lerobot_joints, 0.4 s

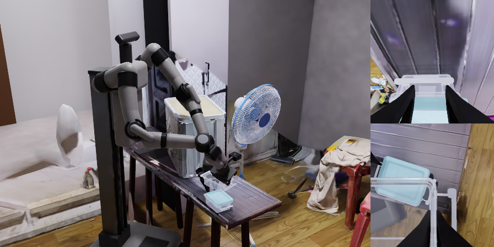R joints -21 24 -20 -84 -22 35 -70, 546 -145 177, 12 45 -88, 92 -39 -7, 6. L joints -43 -6 -89 -36 -111 -30 -3, 437 -18 47, 21 -18 -96, 67 75 1, 35. Camera 890 -1583 993, -33 88 -34, 94 35 0
{"right_j1.pos": -21.0, "right_j2.pos": 23.8, "right_j3.pos": -19.7, "right_j4.pos": -84.0, "right_j5.pos": -22.2, "right_j6.pos": 34.9, "right_j7.pos": -70.2, "right_grip.pos": 7, "left_j1.pos": -43.1, "left_j2.pos": -5.6, "left_j3.pos": -88.7, "left_j4.pos": -36.0, "left_j5.pos": -111.5, "left_j6.pos": -30.4, "left_j7.pos": -3.4, "left_grip.pos": 39}

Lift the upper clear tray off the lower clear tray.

{"right_j1.pos": -21.0, "right_j2.pos": 23.8, "right_j3.pos": -19.7, "right_j4.pos": -84.0, "right_j5.pos": -22.2, "right_j6.pos": 34.9, "right_j7.pos": -70.2, "right_grip.pos": 0, "left_j1.pos": -41.8, "left_j2.pos": -6.7, "left_j3.pos": -88.4, "left_j4.pos": -33.9, "left_j5.pos": -112.9, "left_j6.pos": -29.4, "left_j7.pos": -2.3, "left_grip.pos": 34}
